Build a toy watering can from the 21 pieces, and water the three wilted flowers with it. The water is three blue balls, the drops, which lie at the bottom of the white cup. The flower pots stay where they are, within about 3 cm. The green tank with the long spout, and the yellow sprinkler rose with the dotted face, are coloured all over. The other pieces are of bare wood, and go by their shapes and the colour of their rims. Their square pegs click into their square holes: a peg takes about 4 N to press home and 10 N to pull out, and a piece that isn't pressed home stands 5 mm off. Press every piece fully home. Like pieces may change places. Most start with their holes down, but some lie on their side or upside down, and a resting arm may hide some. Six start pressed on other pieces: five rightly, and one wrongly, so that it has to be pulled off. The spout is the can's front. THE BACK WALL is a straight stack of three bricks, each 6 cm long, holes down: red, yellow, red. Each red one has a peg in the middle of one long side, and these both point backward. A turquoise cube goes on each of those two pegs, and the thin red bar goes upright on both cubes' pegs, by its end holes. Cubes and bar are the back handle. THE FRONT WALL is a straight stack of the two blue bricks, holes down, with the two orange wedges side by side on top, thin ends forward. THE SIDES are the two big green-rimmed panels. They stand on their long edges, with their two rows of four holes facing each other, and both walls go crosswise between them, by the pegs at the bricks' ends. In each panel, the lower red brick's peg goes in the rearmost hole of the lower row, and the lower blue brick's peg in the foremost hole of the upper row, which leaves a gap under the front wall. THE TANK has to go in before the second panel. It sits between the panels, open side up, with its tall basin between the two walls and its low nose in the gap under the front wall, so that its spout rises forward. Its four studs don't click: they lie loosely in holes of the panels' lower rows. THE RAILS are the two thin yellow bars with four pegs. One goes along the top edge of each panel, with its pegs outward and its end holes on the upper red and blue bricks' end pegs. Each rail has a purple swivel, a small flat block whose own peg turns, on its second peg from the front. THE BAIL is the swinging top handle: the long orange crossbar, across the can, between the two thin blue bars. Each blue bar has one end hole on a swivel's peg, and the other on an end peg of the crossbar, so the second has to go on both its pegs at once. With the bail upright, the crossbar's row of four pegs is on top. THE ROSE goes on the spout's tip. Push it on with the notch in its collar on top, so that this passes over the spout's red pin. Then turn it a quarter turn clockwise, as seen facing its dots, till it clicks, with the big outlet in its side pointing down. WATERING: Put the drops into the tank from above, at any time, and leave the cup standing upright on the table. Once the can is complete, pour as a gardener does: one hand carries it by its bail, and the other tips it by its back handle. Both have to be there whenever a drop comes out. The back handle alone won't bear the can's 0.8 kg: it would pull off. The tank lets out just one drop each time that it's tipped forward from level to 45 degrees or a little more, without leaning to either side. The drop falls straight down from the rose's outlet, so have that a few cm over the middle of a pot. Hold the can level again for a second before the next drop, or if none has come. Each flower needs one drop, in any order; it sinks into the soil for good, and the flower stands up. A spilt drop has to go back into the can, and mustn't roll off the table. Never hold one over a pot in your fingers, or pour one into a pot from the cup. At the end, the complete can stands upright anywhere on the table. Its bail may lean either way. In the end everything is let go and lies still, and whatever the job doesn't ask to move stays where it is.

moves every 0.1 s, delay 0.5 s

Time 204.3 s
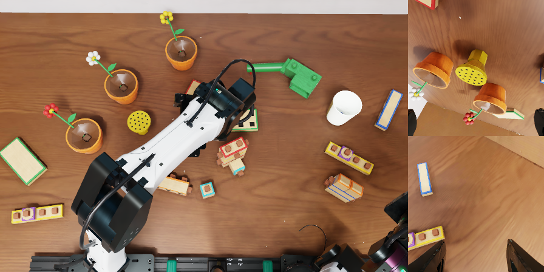C570 R612675277561559552565500424047 L486690320453581535478527406090

L542518481501532520500
L534527486502525517500
L518535495502517514500
L503541500501511514500
L494535505501506512500
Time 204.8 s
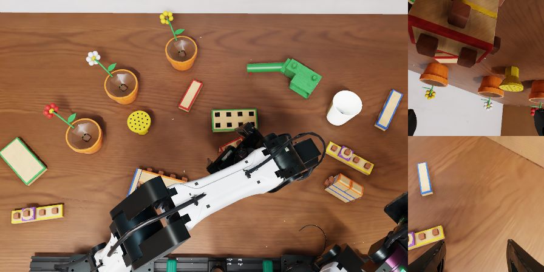C570 R612675277561559552565500424047 L512690307461572557423509436090

L492527506501504510500
L494517506501503508500
L493513507501502508500
L494510506501501507500
L494510506501501507500
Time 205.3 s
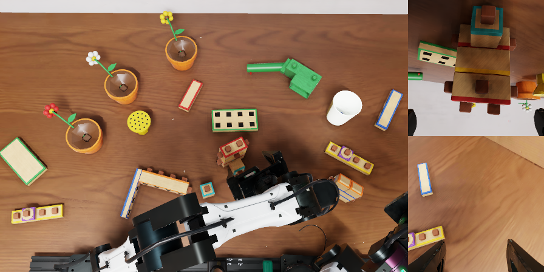C570 R612674277562559553565500424047 L522701303469568566411503455090

L494510505501501507500
L494510505501501507500
L494510505501501507500
L494510505501501507500
L494510505501500506500
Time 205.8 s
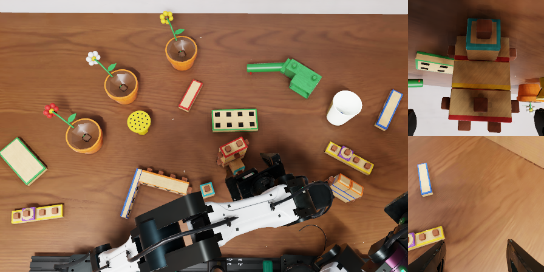C570 R612674277562559553565500424047 L522703303470568567410502457090

L494510505501500506500
L494510505501500506500
L494510505501500506500
L494510505501500506500
L494510505501500506500
L495508504501501505500
L497504503500501504500
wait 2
L502499501
L502499501
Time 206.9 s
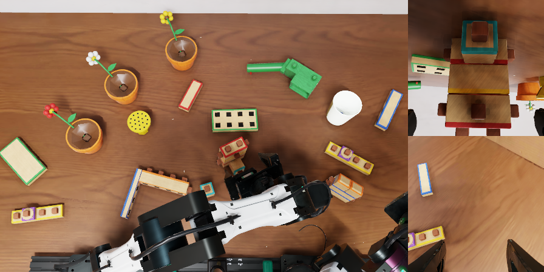C570 R612674277562559553565500424047 L520705304467566567410499457090

L502499501
L502498501
L502498501
L502498501
L502498501
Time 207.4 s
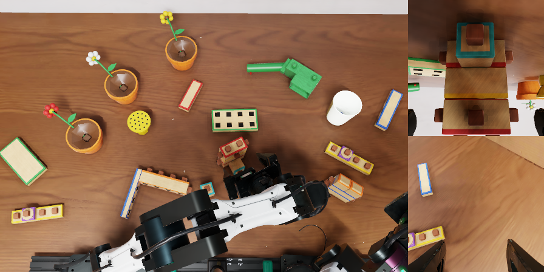C570 R612674277562559553565500424047 L520706304466566567410497458090

L502498501
L502498501
L501499502
L500500504
L498503507
L495506510
L491510512500499501500
L487513512
L488515512
L488516511499501503500
L488515508499501504500
L489513506499501504500
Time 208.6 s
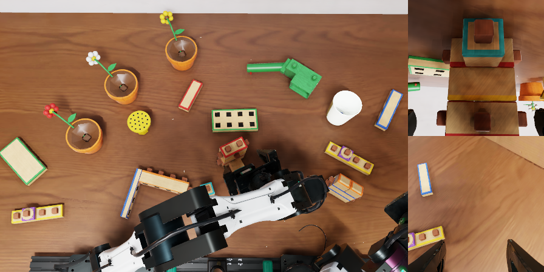C570 R612674277562559553565500424047 L519707308467566568410499457090

L491511504499501503500
L493509503499501503500
L493507501499501503500
L494506500
L495505499
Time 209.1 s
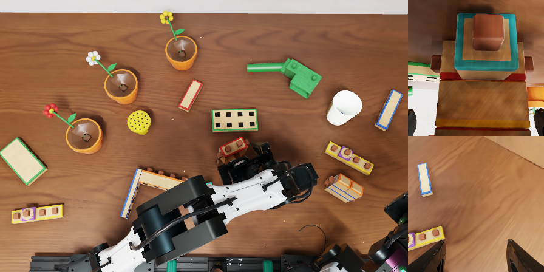C570 R612674277562559553565500424047 L517711313466565568410499456090

L496505498
L496504498
L496505498
L496504498
L496504498
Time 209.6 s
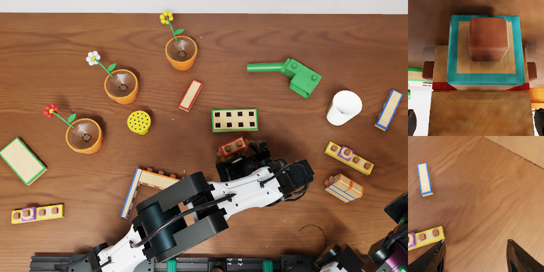C570 R612674277562559553565500424047 L516713315466565568410498457090

L496504498
L496504498
L496504498
L497504498
L498503499
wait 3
L499501500500500500460
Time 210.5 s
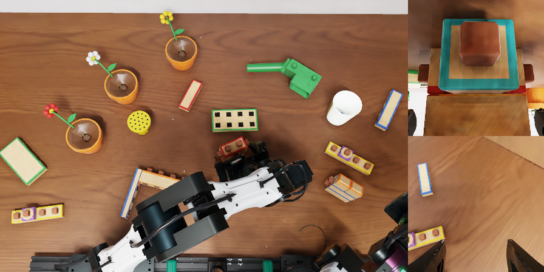C570 R612674277562559553565500424047 L515714314466565568410497457090

L500500500500500500460
L499500499499500500460
L499500500500500500460
L499500499500500500460
hold
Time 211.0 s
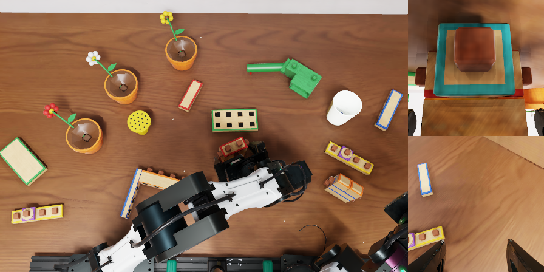C570 R612674277562559553565500424047 L515714314466565568410497457087

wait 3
L499500499499500500514
L500500499499500500508
L500500499499500500507
hold
hold
